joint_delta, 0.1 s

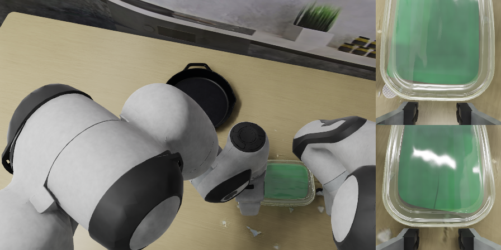R joints 0 24 -5 -140 37 157 -96, 449 -271 29, -3 21 -98, 98 20 1, 39. L joints -17 30 -16 -136 12 170 81, 411 -87 28, 3 -14 -99, -98 -20 0, 39. Camera 97 3 946, 43 9 -90, 21 -98 0

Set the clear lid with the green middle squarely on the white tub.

R514464485485472477530502 L516470478491488481504501
